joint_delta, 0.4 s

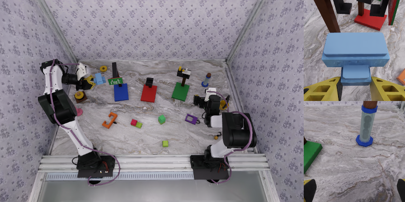R joints -3 88 21 41 2 -1, 379 -331 70, 89 -9 -45, -8 -100 4, 93. L joints 22 118 108 -85 54 100, 404 333 195, 28 -75 -60, -95 -31 -5, 31. Camera -169 -1 957, 50 0 -86, 0 -100 -1

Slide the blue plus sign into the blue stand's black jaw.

L480561562406529550489
